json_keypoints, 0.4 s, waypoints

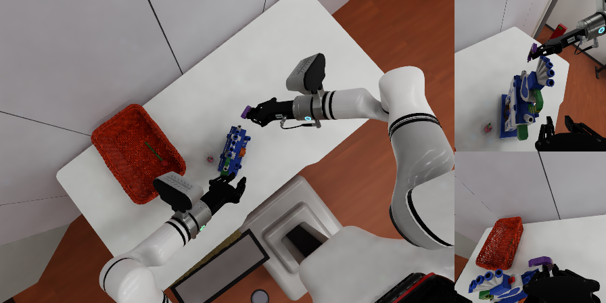R 469 -68 230, 53 49 -69, 28 -87 -40, 11. L 352 72 232, 2 -75 -66, -79 -41 45, 27. Camera 381 80 825, 8 -6 -100, -61 -79 0
{"right": {"points": [405.5, -126.5, 313.7, 464.3, -54.2, 236.5, 473.0, -80.9, 224.2]}, "left": {"points": [350.6, 162.0, 311.6, 333.7, 62.3, 242.8, 371.2, 81.9, 221.6]}}

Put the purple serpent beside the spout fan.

{"right": {"points": [400.8, -107.8, 313.7, 456.8, -38.8, 232.4, 467.1, -55.4, 227.9]}, "left": {"points": [350.6, 162.1, 311.9, 333.4, 62.2, 243.3, 371.5, 82.1, 221.6]}}
